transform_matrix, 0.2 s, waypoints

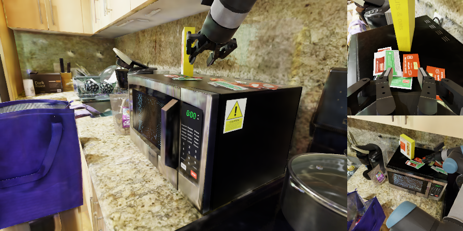R 799 -106 351, 42 68 -60, 81 -58 -8, 44. Camera 323 -449 349, 70 66 -28, 69 -72 3
matrix: 0.404 0.812 0.421 0.799 0.455 -0.578 0.678 -0.106 0.794 -0.082 -0.603 0.351; gripper: 0.044

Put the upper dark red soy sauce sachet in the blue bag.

matrix: 0.280 0.868 0.410 0.819 0.498 -0.497 0.711 -0.115 0.821 0.005 -0.571 0.352
